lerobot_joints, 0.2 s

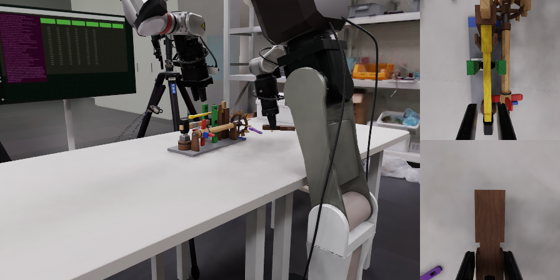R joints -52 -57 80 -99 124 -65 -62, 207 -250 58, -17 -12 -98, -57 82 0, 33. L joints -61 43 -59 -106 -123 -72 -76, 308 48 183, 3 -26 -96, -99 -12 0, 22. Camera -592 821 316, 72 -66 -24, -68 -74 0
{"right_j1.pos": -52.2, "right_j2.pos": -57.5, "right_j3.pos": 79.7, "right_j4.pos": -98.7, "right_j5.pos": 123.8, "right_j6.pos": -64.9, "right_j7.pos": -61.7, "right_grip.pos": 39, "left_j1.pos": -60.6, "left_j2.pos": 43.1, "left_j3.pos": -59.2, "left_j4.pos": -105.8, "left_j5.pos": -122.9, "left_j6.pos": -72.2, "left_j7.pos": -76.1, "left_grip.pos": 25}

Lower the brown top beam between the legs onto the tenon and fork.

{"right_j1.pos": -52.5, "right_j2.pos": -57.6, "right_j3.pos": 79.5, "right_j4.pos": -99.2, "right_j5.pos": 123.7, "right_j6.pos": -65.2, "right_j7.pos": -61.3, "right_grip.pos": 24, "left_j1.pos": -60.4, "left_j2.pos": 43.5, "left_j3.pos": -59.2, "left_j4.pos": -106.0, "left_j5.pos": -122.9, "left_j6.pos": -72.1, "left_j7.pos": -76.1, "left_grip.pos": 25}
